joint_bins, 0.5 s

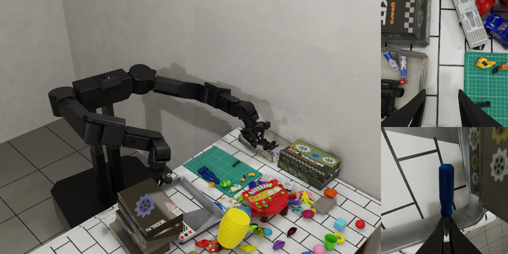R joints -99 2 112 -66 -110 -67 71, 676 -44 65, 15 -25 -96, -11 -96 24, 6. L joints 70 -52 -53 66 65 18 -75, 712 477 103, 49 9 -87, 20 -98 0, 44. Torso joints 160. Base. Camera 1783 -620 1225, -68 46 -56, 56 83 0

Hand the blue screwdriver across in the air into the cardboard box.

127 131 108 117 122 125 118 0 123 125 140 141 155 138 132 113 128 128 128 128
